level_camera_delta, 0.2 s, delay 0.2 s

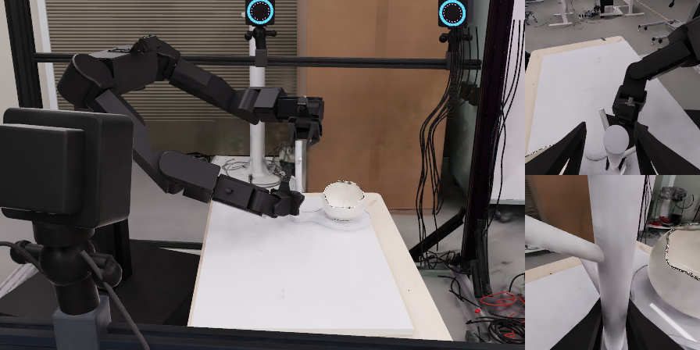R 115 728 1789, 58 16 80, 81 -1 -58, 19. L 113 552 1781, -26 43 -86, -95 3 30, 46. Camera 819, 0 34 94, 100 0 0

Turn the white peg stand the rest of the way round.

R504501492499500499481 L498508495502504502499
